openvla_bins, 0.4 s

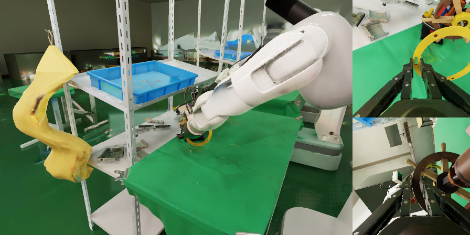R 95 -59 1050, -55 47 -68, 29 88 38, 16. L 46 84 942, -11 24 96, 92 -33 19, 14. Camera 551, 0 -94 -35

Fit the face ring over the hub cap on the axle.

128 128 128 128 128 128 0 133 102 149 161 126 174 0
